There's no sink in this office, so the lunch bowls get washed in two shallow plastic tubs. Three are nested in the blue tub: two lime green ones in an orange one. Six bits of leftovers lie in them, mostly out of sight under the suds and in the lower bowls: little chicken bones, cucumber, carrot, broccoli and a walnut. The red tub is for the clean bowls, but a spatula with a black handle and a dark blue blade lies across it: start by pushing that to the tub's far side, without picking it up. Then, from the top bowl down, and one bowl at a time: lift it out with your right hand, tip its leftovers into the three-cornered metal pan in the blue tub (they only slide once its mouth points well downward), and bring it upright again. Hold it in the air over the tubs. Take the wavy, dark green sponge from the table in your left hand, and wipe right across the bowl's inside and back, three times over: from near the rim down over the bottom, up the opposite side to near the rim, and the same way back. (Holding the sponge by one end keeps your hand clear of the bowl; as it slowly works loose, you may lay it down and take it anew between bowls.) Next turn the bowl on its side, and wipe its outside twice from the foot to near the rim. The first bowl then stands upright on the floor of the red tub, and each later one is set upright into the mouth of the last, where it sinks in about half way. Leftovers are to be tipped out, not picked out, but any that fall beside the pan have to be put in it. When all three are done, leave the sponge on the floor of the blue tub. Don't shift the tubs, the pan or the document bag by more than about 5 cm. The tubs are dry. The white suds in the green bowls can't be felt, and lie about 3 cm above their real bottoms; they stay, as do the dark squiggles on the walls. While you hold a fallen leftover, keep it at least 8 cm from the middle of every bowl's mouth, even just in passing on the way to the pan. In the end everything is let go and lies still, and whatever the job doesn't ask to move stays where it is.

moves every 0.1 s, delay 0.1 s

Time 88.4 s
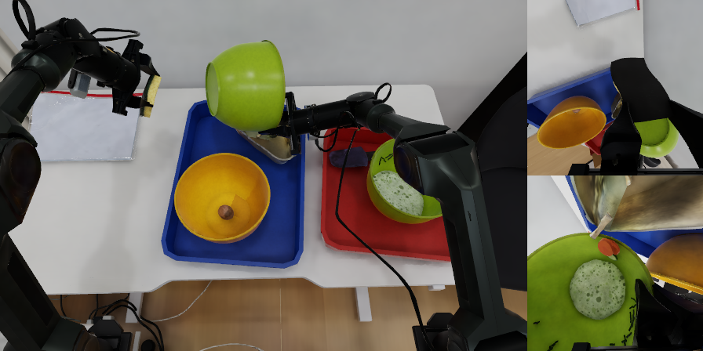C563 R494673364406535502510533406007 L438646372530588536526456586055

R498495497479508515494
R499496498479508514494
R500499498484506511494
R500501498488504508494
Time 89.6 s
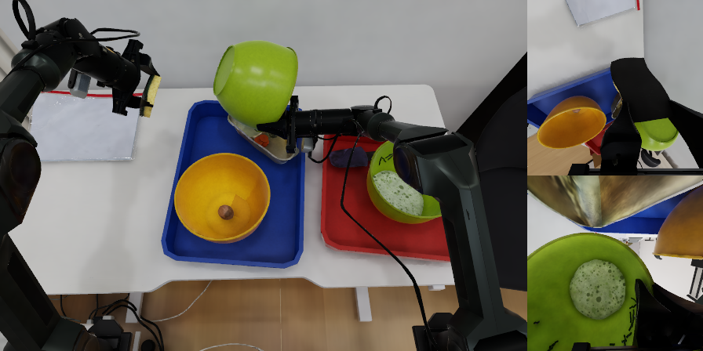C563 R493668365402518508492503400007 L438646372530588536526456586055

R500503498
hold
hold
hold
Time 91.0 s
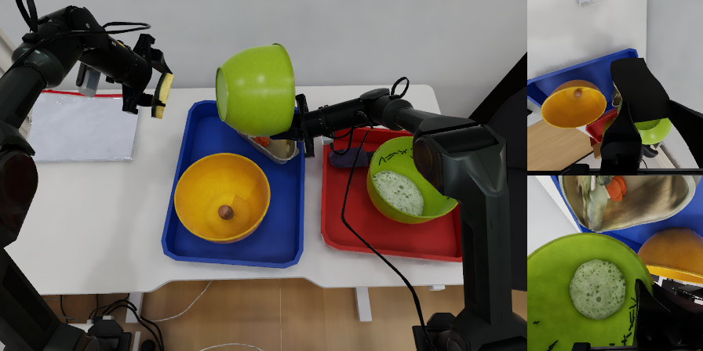C563 R503670358412547499517530406007 L449637365533589532525459588055

R533498495526487470494 L532472481498501499490
R533496496527486471494 L532472481498501498490
R532495498527486471494 L532471481498501498490
R531493498527485472494 L532471480499501498490
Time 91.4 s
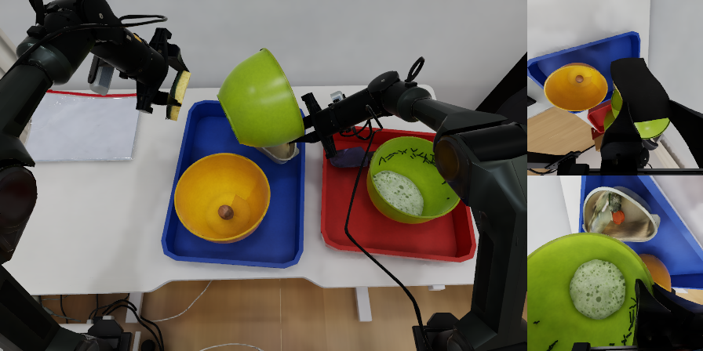C563 R515670355429571502543545422007 L459628358536589529525461589055

R531491500528484472494 L532472480499501498490
R530488501528483473494 L532472480499501497490
R529486502528483473494 L533472480499501497490
R528483504529482474494 L534473479499501497490
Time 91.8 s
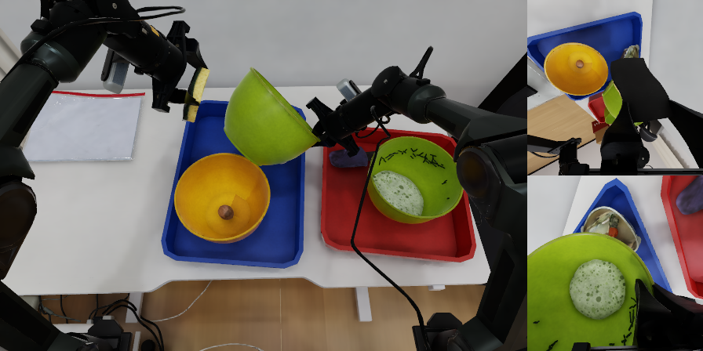C563 R526668352450586510570547446007 L470619352539588527525462589055

R527481505529482475494 L534473479499501497490
R524478506529481476494 L535474478499501496490
R521475506530480477494 L536475477499500495490
R516471505530478478494 L540478476497500494490
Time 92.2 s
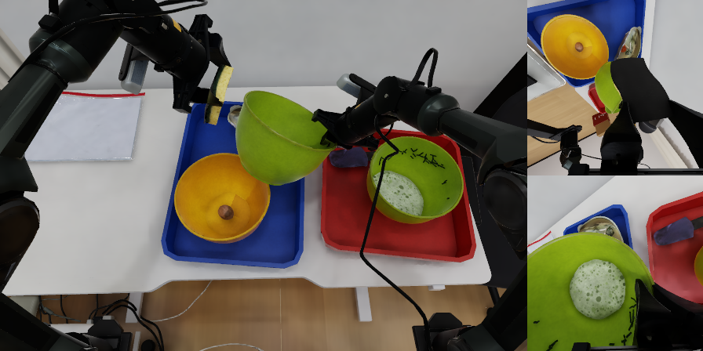C563 R536663351470592524591536477007 L482611345543587525524463590055

R511468503530476479494 L544481475496500493490
R504465501530475482494 L550487472494501492490
R498464498529474484494 L555493470491501491490
R492468499526477487494 L551498473491501491490
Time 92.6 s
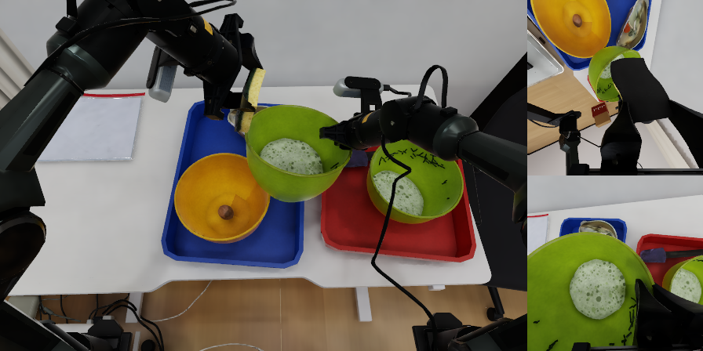C563 R542655350481589542598516511007 L496605337550584521521464591055

R489473501523480490494 L544502478491500492490
R490478504518485494494 L532503486493500495490
R490482506514489497494 L523502493496500496490
R492484508511494499494 L515501498499499497490
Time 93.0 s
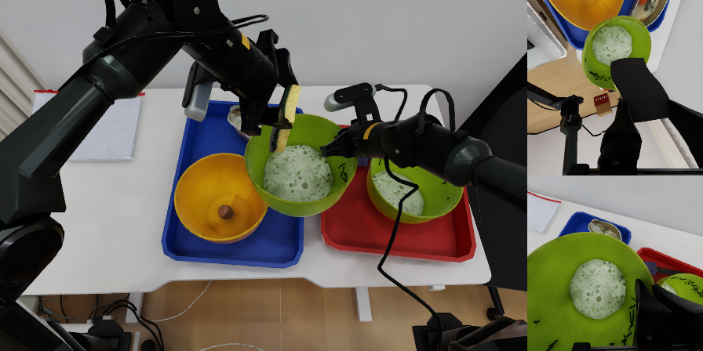C563 R541650348481584551594501533007 L508605329556582513520472594055

R492486509509497501494 L510500500
R493487510508498502494 L508501501
R492487510507499503494 L506501501
R492487510507499503494 L506502501
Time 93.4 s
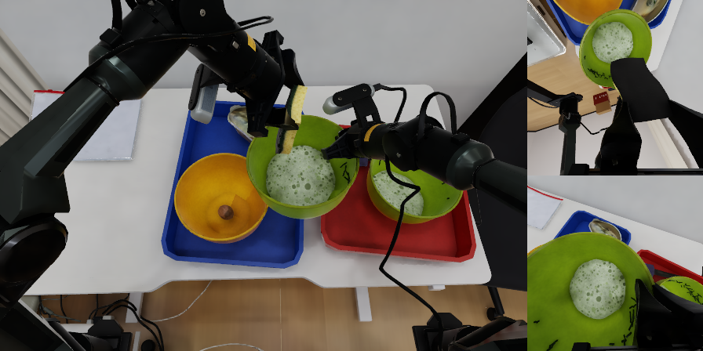C563 R541649348481583553593498536007 L510605329557581513519472594055

R493488508506499503494 L506502500
R496491506505499502494 L505502500
R498495504 L503502500
R499498502 L501503501
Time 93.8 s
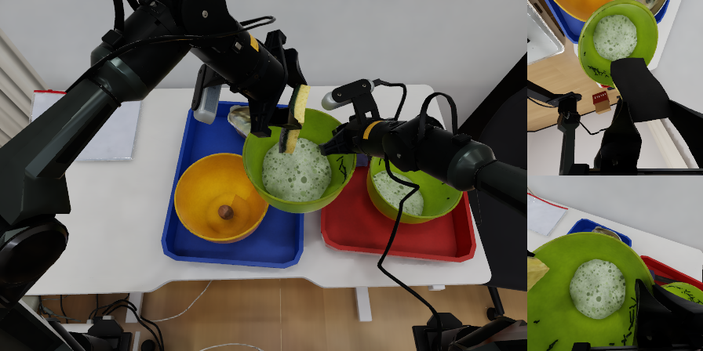C563 R539646350479579557593498537007 L511605329558580513518471594055

L501502501
hold
hold
hold
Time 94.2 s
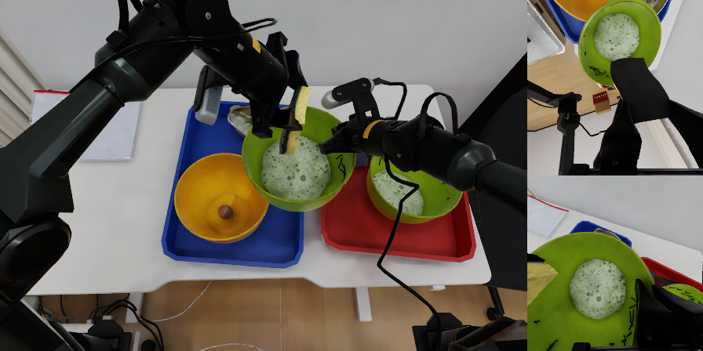C563 R539646351478579558593498537007 L511606329558581513518472594055

hold
L500506497497501501490
L500513495495501502490
L501532487488502504490
L501548480482504506490
L502552475480504506490
L503548473482505505490
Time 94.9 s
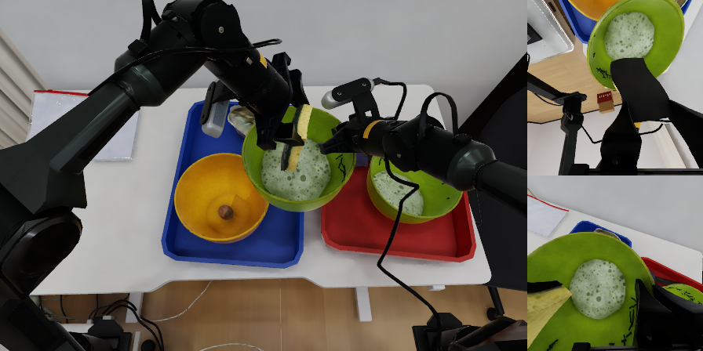C563 R539646351478579558593498537007 L513615325556583502520484597055

L499532477488504504490
L497519481493503503490
L501523491496503504490
L506532499496504506490
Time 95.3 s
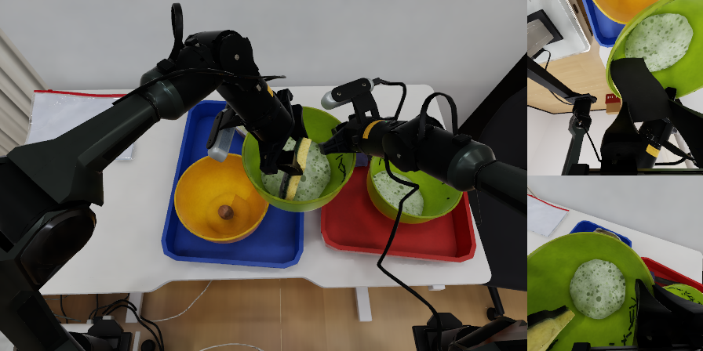C563 R538646350478579558592498538007 L513626319552585489523498597055

L511547507497504509490
L514558511498504513490
L511553520503502513490
L506545528508500512490
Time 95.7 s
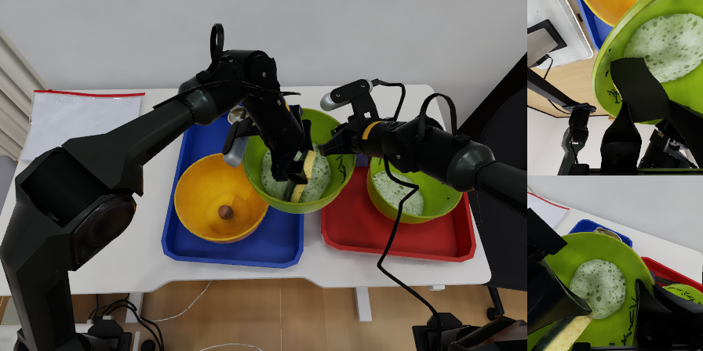C563 R538646350478579558592497539007 L517641322544589486526503597055

L505527536516500507490
L508513541523502503490
L508496542526505498490
R498499499 L507483543527508493490
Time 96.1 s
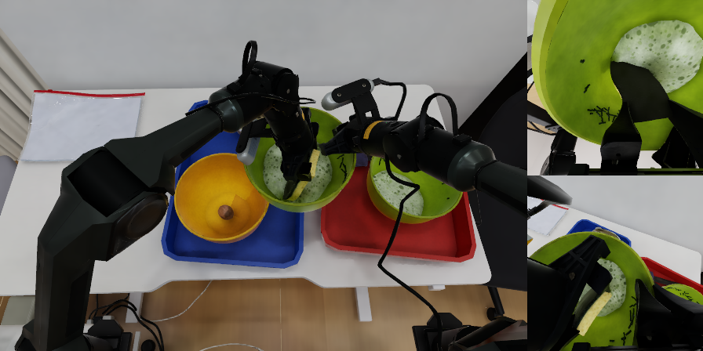C563 R540646351479579558593497538007 L521649331537593500528489595055

R497499499 L501465540524509488490
R497499499 L495450536521508486490
L493440524514503484490
L493435517511498483490
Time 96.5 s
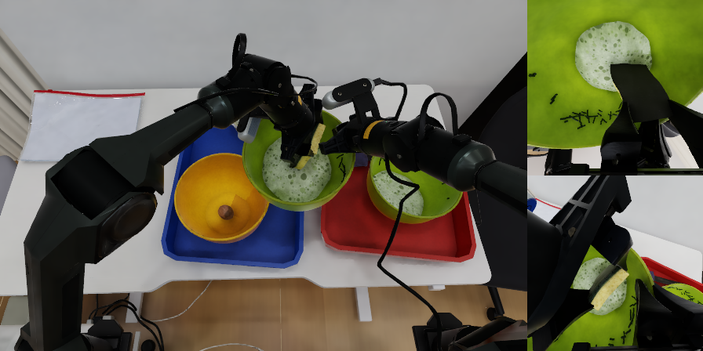C563 R539646351479578558593498537006 L522642340548587514533467588055

L495445513508497486490
R500502499 L496457511506497490490
R500502499 L496486505504499497490
R501502499 L497506501503501502490
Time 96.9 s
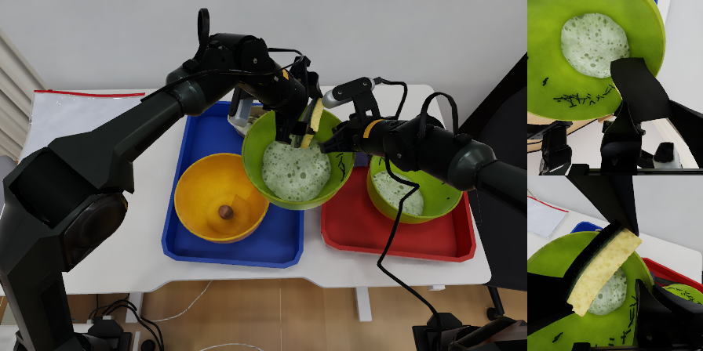C563 R539646351478578558593498537006 L521629343558579520526459587055

R501502499 L497530499501502509490
R501502499 L498549497498503515490
R501502499 L500559490492500518490
L501564485486495518490
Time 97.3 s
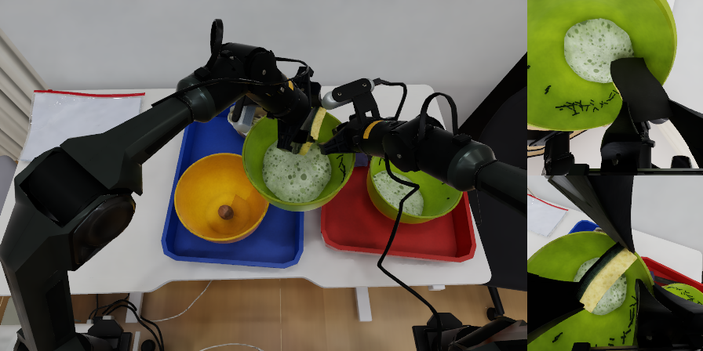C563 R539646350479579558593498537006 L522637341552584518531462587055

L493547481482492515490
L487530476479491512490
L483511468477494507490
R500497502 L482502457474498505490
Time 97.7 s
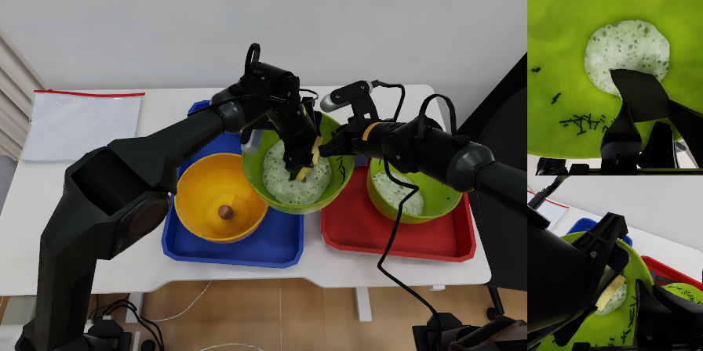C563 R538647349479580557592497539006 L522650336540592506528482594055

R500496504 L483484455478500499490
R500495505 L483466454483501495490
R500495504 L480451464490501492490
R501498502 L478440477497500490490
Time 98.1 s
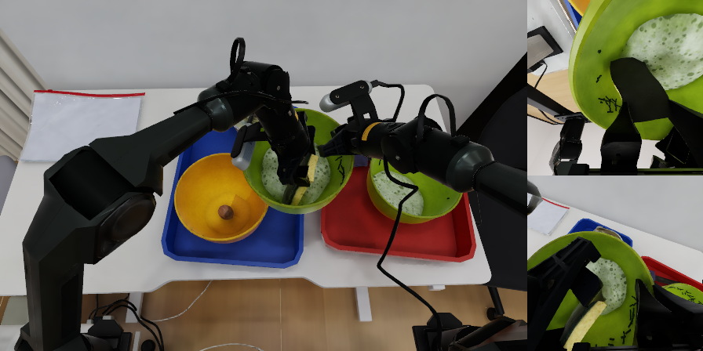C563 R538647350478579557592497539006 L518644323542590488526501597055

R501498502 L479447483499499492490
R502499501 L482457486500499494490
L489481493499500498490
L494500497497501501490
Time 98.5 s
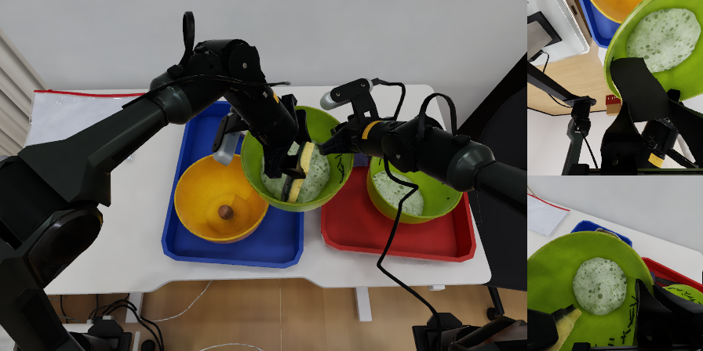C563 R538646350478578558592498538006 L514628319552585490524497597055

R500502499 L502526501496503506490
L508544505495504509490
L510555512497503513490
L508558517500503515490
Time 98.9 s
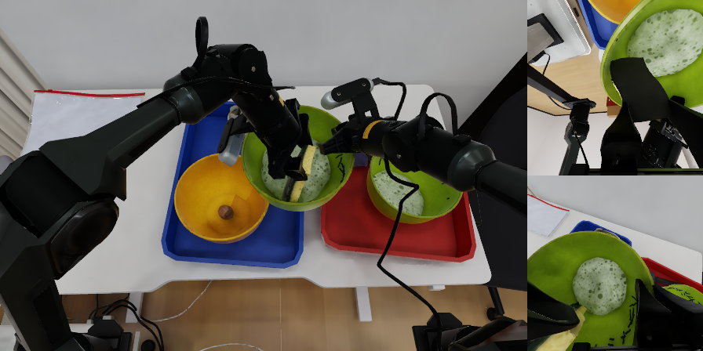C563 R538646351478578558593498538006 L516635321548587487525500597055

L506543527508501512490
L503529535514500509490
L506512537520502503490
L509501538525504498490
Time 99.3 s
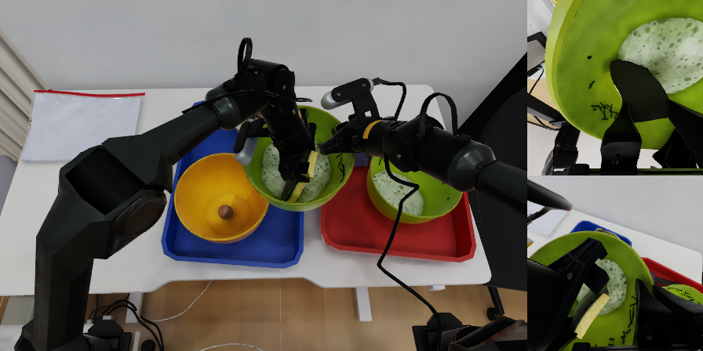C563 R539646351479578558592497538006 L520649329537593494527495596055

R499501498 L505484540526508494490
R497501497 L499468542527510490490
R496501497 L497449537522507485490
R498501498 L495437528516503483490
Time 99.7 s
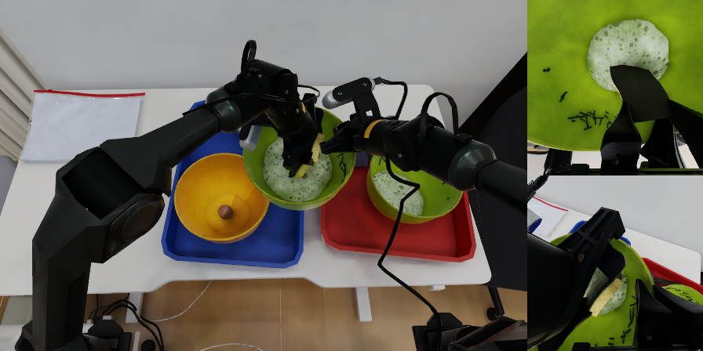C563 R539646351479578558593497538006 L522645338544589512533472590055

L495438518510499484490
R502500500 L496441514509497485490
R502501500 L496462509507498491490
L495480506505499495490
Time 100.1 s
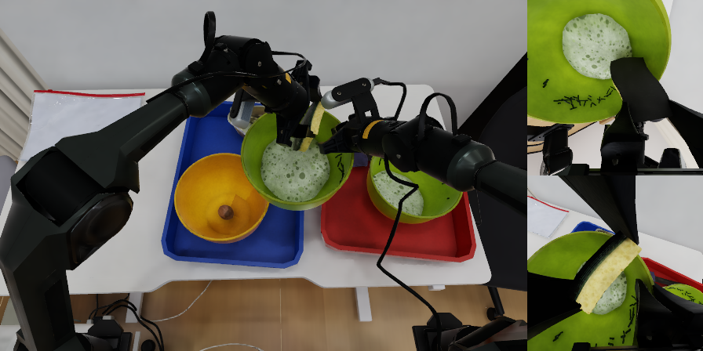C563 R538646351478578558593498537006 L521629343558579520526459587055

L496509503503501503490
L497530501501503509490
L499548496497502514490
L500562491493500518490
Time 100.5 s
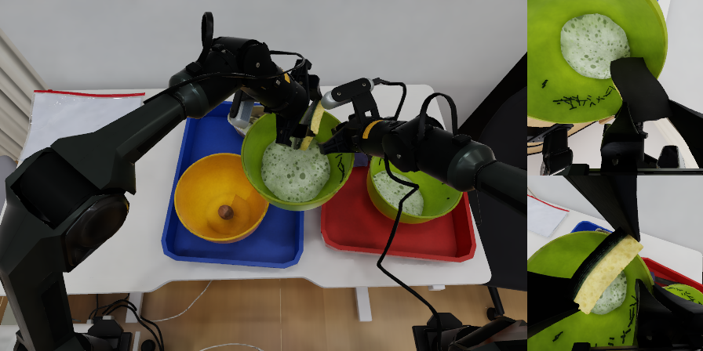C563 R539646350479579558593498537006 L521632342556581520529459586055

R499497501 L496562485487495518490
R496489506504500502495 L488564482481491518490
R493482510506500503495 L480554472474492517490
R492479512507500504495 L472549462467494517490
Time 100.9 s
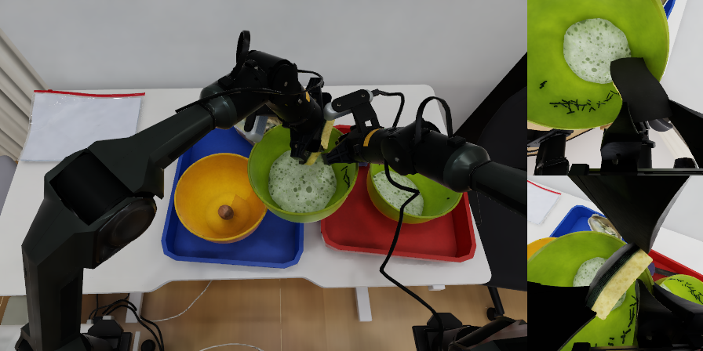C563 R541652346482584551593497537006 L526639340549585517527466590055

R491479513508499504495 L469538449466498514490
R497491506504500502495 L475514446471501506490
R504509497497502499495 L480477453482502497490
R506509498497502500495 L479459457487502494490
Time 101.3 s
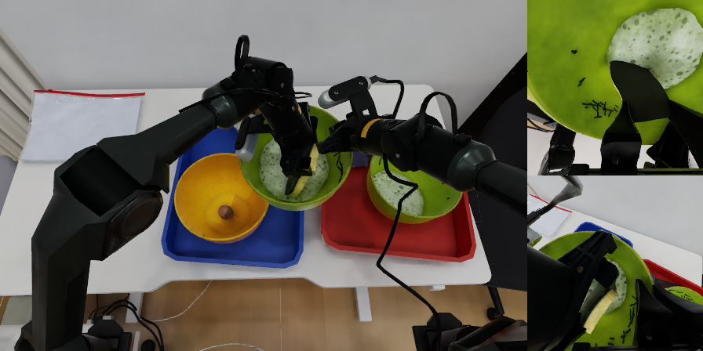C563 R537644351477577559592497539006 L520646328541591493525495597055

R506510496496502499495 L479449471494500492490
R506510496497501498495 L480446476497499492490
R506510496497501498495 L483459482498500494490
R505509496497500498495 L487472486498501497490
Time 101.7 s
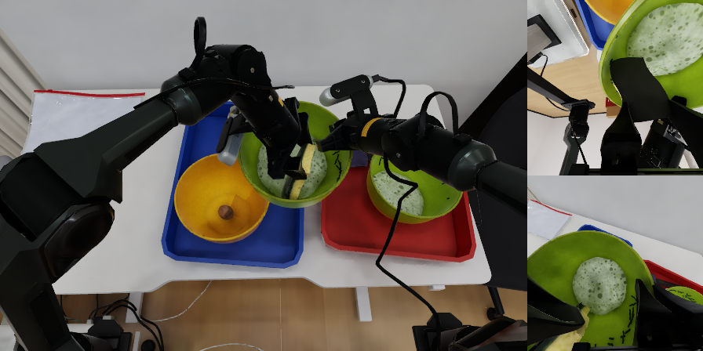C563 R537644351477577559593499538006 L515630321550586491524496597055

R505509496497500498495 L491486488497501499490
R503508496497499498495 L492494490497501501490
R502507496 L493497492497501501490
R501506497 L493497493497501501490
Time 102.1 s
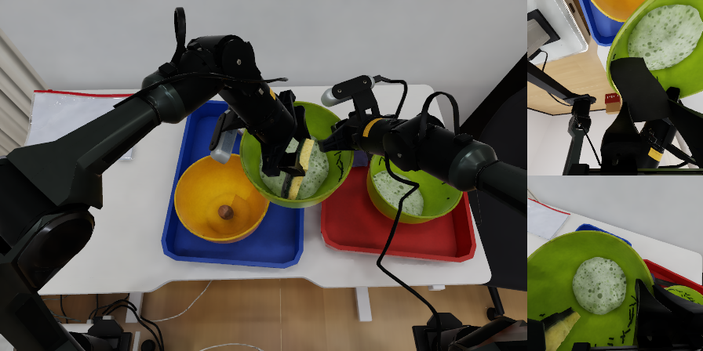C563 R538644351478577559593498537006 L514626319553584492523495597055

R501505497 L493497493497501501490
R501504498 L493497493498501501490
R500502499 L494498494
L496499495
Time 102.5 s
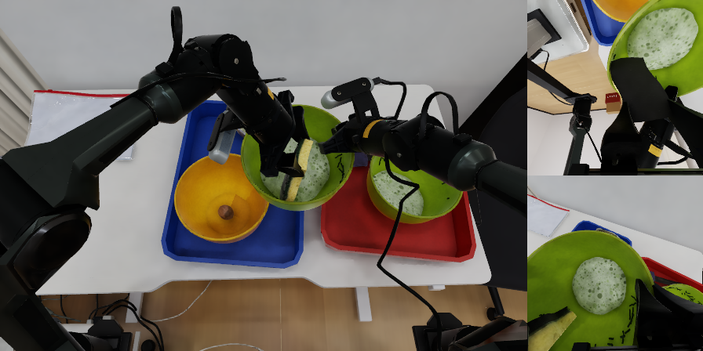C563 R538646350478579558593498538006 L513625319553584491523496597055

L497501496
L498501496
L498501496
L498501497
L499501497
L499501498
L499501498
L499501498
L499501498
L499501498
L499501498
L499501498
L499501498
L501508500501501502490
L502515502503501503490
L508533506503502506490
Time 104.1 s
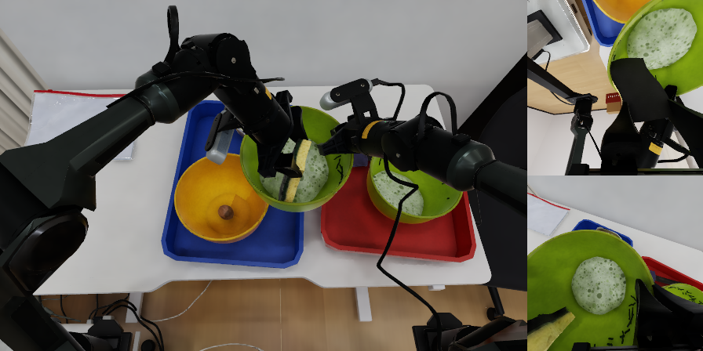C563 R538646350478579557592498538006 L513625318553584491524496597055

R501498501 L514549511503503509490
R500497501 L516563520503502512490
R499495502501503503495 L517568528504501513490
R498494502502503503495 L516553540511498511490
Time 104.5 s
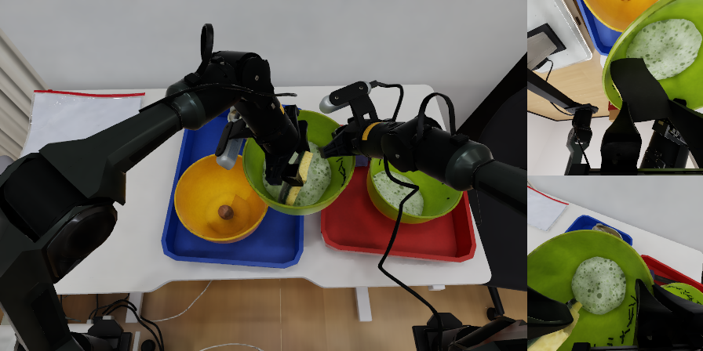C563 R539648349479580556592496540006 L515638320544589488527499596055

R497494502502502503495 L514539548517497508490
R497494502 L516521550525500502490
R497495501 L520507551530503496490
R497497499 L519486549532507490490
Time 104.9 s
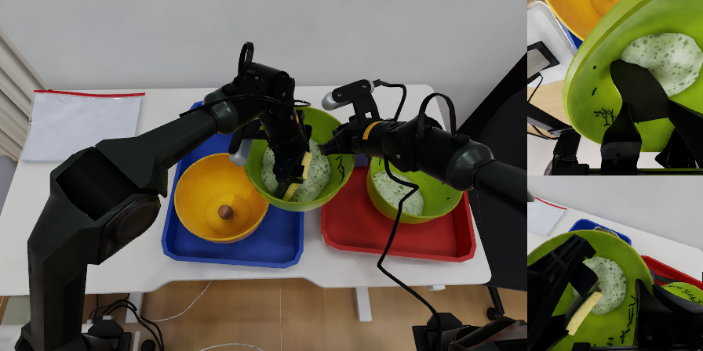C563 R539647351479579558593498536006 L516650328533594498528493596055

R495499497 L517470548532510486490
R493499496 L513450548529507481490
R495501496 L511434545525504477490
R499504497 L508431535519498477490
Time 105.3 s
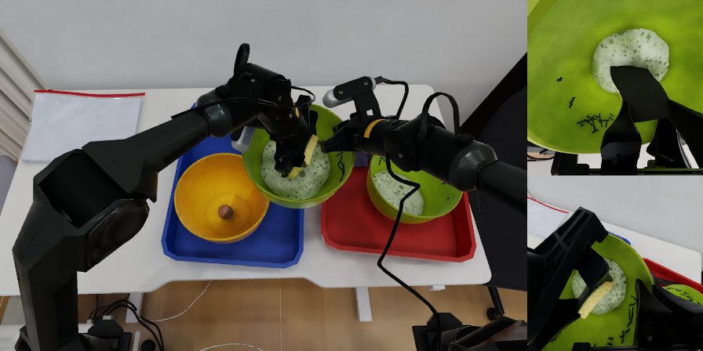C563 R538645351478578559593498537006 L518644336542589514535469588055

R502506498 L506434528515495479490
R503505498 L507453521512495485490
R502505498 L506470519511496490490
R502505498 L507499517509499498490
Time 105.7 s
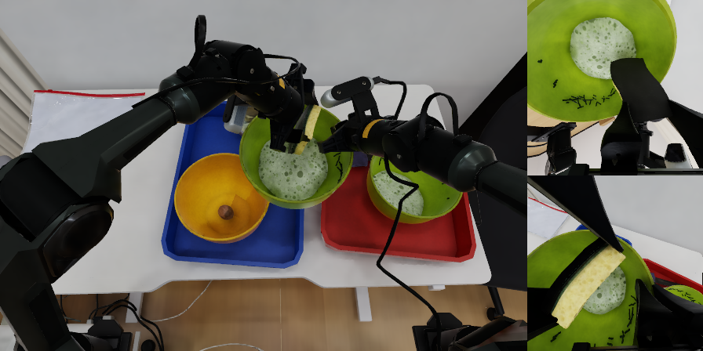C563 R538645351478578559593498538006 L518629340555581521528458587055

R502504498 L509520516508501503490
R502504499 L510539513505501508490
R502504499 L511554510502500513490
R502503499 L510553504496495512490
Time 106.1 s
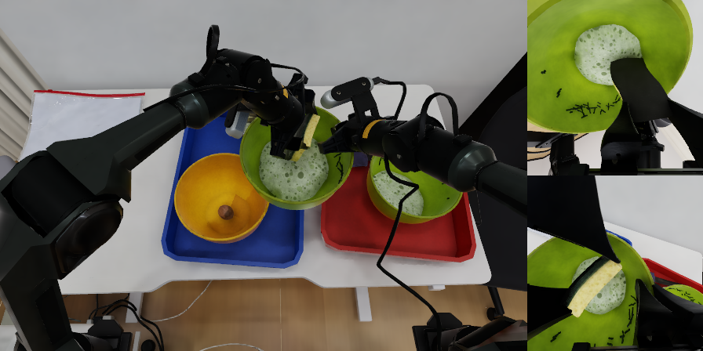C563 R538645350478578558593498538006 L518638339549585518533463587055

R501503500 L509545500492491510490
R501502500 L505523493488490505490
L500511485483491503490
R499494504 L498499475483496499490
